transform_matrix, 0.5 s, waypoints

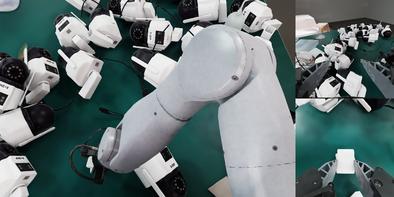R 262 108 52, 11 40 -91, 96 -28 0, 35. L 262 403 312, 77 -31 -55, -39 -92 -3, 83. Camera 95 -36 816, 44 -5 -90, -11 -99 0
right matrix: 0.258 0.959 0.114 0.262 0.873 -0.282 0.398 0.108 0.414 -0.003 -0.910 0.052; gripper: 0.035
left matrix: 0.501 -0.387 0.774 0.262 -0.233 -0.922 -0.310 0.403 0.833 -0.025 -0.552 0.312; gripper: 0.083

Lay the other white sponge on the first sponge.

right matrix: 0.259 0.959 0.114 0.263 0.874 -0.283 0.396 0.107 0.412 -0.003 -0.911 0.043; gripper: 0.000
